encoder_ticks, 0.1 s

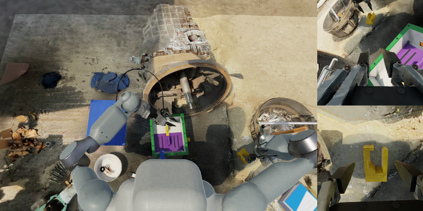R joints 27 33 -135 80 -98 13 11, 289 -509 93, -2 0 -100, -63 78 1, 72. L joints 24 -60 23 -78 -1 -24 67, 425 -59 295, -18 -80 -57, -72 50 -47, 23. Camera 7 17 1583, 38 1 -93, 2 -100 -1
2351,2427,513,2955,930,2200,2177,72,2321,1366,2307,1160,2039,1773,2812,23

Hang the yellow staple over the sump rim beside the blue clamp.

2351,2427,513,2955,930,2200,2177,73,2307,1361,2323,1174,2035,1768,2804,24
